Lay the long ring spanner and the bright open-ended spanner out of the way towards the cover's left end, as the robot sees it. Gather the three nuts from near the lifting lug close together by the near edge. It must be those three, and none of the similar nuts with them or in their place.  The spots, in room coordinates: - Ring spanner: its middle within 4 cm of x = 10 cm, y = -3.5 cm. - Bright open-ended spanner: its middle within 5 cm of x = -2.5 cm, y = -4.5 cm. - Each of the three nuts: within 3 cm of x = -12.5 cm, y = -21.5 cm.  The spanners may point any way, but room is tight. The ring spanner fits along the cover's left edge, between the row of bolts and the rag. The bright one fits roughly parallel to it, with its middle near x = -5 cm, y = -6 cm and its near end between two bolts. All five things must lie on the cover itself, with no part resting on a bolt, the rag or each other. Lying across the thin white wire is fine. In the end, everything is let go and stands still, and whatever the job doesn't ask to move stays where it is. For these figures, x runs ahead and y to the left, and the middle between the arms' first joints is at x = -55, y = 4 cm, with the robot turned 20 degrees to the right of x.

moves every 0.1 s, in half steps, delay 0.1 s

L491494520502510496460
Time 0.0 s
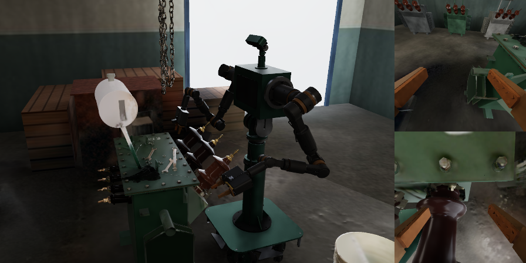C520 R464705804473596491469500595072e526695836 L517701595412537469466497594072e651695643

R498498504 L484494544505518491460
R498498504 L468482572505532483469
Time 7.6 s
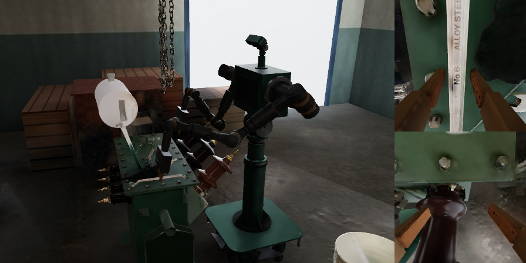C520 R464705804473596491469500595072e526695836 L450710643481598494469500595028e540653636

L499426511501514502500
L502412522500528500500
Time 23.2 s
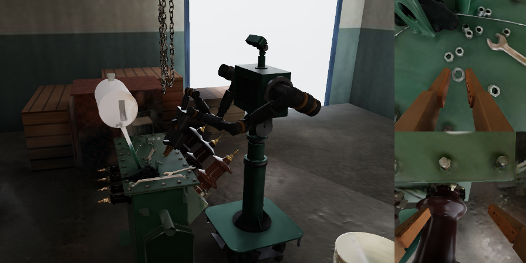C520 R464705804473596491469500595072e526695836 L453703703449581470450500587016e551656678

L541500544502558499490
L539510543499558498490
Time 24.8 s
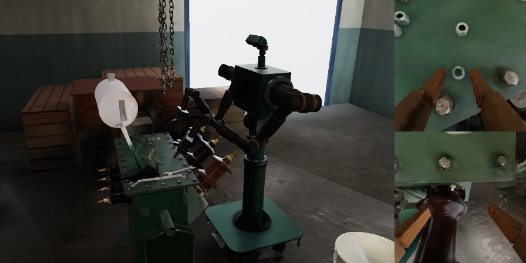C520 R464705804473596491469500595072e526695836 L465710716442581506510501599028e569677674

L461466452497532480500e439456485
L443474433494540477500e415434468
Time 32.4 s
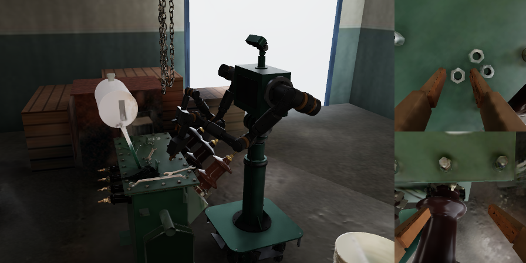C520 R464705804473596491469500595072e526695836 L461711708465591521551499586028e553669660

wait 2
L500480500
L500460500
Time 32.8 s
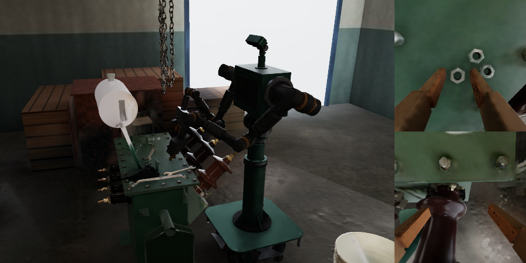C520 R464705804473596491469500595072e526695836 L461711708465591521551499586028e553669660

L503432497498500501540
L508410494498500501540
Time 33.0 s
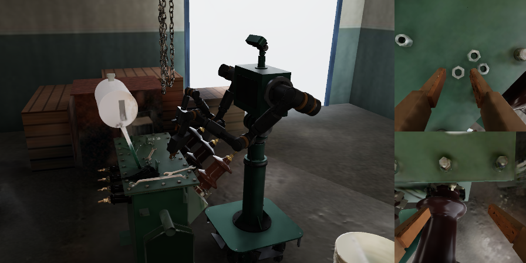C520 R464705804473596491469500595072e526695836 L462706708465592520551500586032e552667661

L522410485501500502535
L534420478501500502523
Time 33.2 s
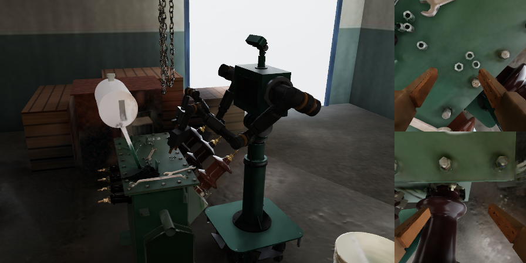C520 R464705804473596491469500595072e526695836 L464696707465592520551501586054e551666661

L529444482500500500512
L520464487
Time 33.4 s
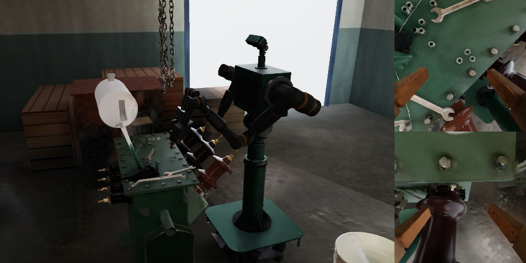C520 R464705804473596491469500595072e526695836 L467689705465591520551500586071e550665661

L509484492
L502496499
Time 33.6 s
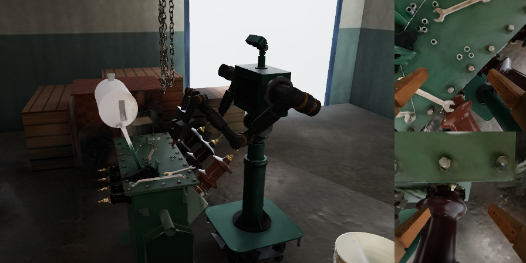C520 R464705804473596491469500595072e526695836 L469686703465591520551500586071e550666661

hold
hold
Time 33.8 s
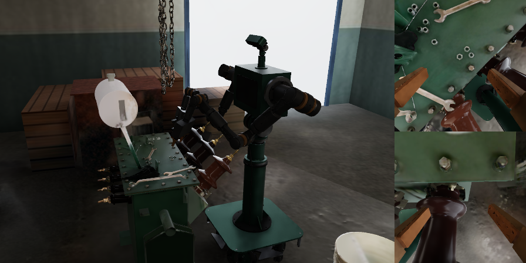C520 R464705804473596491469500595072e526695836 L469686703465591520551500586071e550666660

hold
hold
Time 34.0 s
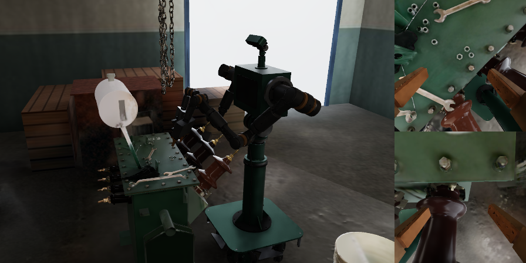C520 R464705804473596491469500595072e526695836 L469686703465591520551500586071e550666660

hold
hold
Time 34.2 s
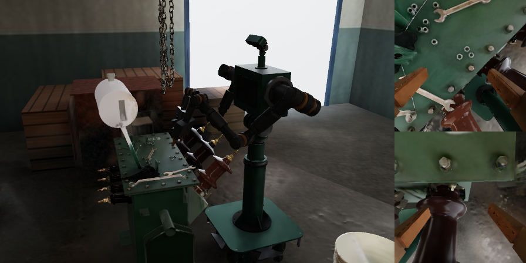C520 R464705804473596491469500595072e526695836 L469686703465591520551500586071e550666660

hold
hold
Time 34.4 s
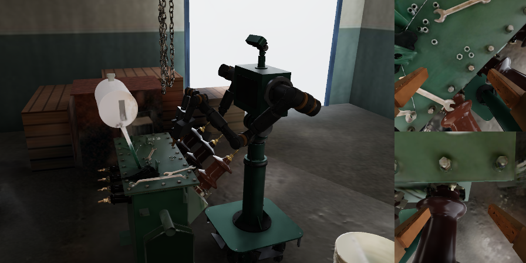C520 R464705804473596491469500595072e526695836 L469686703465591520551500586071e550666660

hold
hold
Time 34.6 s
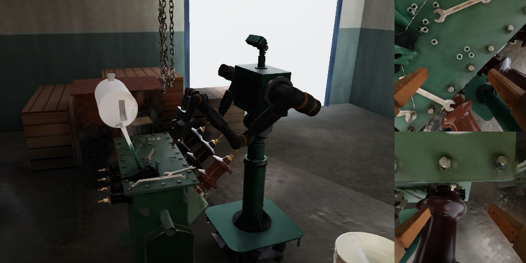C520 R464705804473596491469500595072e526695836 L469686703465591520551500586071e550666660

hold
hold
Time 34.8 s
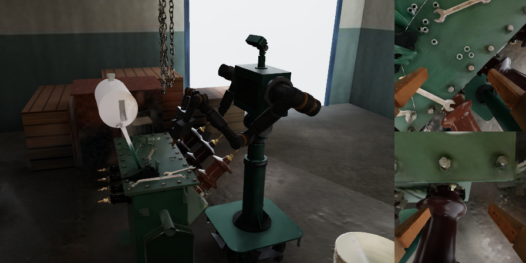C520 R464705804473596491469500595072e526695836 L469686703465591520551500586071e550666660

done
